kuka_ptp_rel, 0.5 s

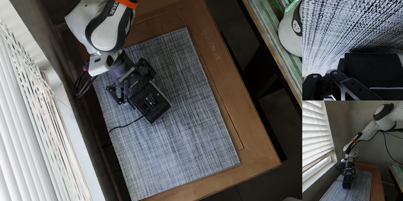R joints -63 70 41 -103 -7 122 -130, 464 -39 21, -26 75 -61, -95 -30 4, 79. Camera 590 267 1369, -10 -21 -97, -91 41 1

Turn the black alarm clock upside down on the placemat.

PTP_REL {A1 1.68, A2 -1.14, A3 -1.50, A4 0.31, A5 2.38, A6 -0.26, A7 -1.65}
GRIP(38.9)
